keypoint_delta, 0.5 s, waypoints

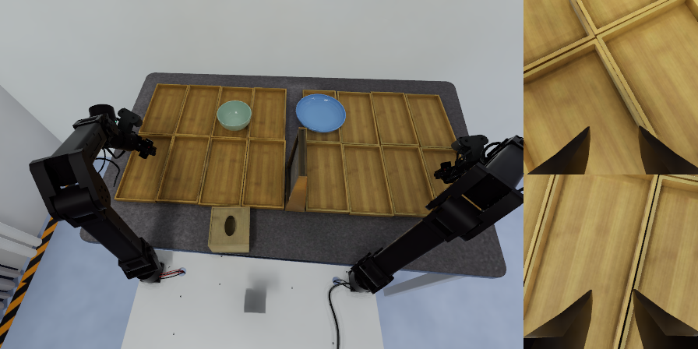R 550 711 418, -11 89 44, 98 3 19, 31. L -386 739 539, 27 86 44, 86 -1 -51, 35. Camera 834, -1 86 50, 100 1 0

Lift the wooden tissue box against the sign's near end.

R367466478479503474482502501 L568491392537492441569492488
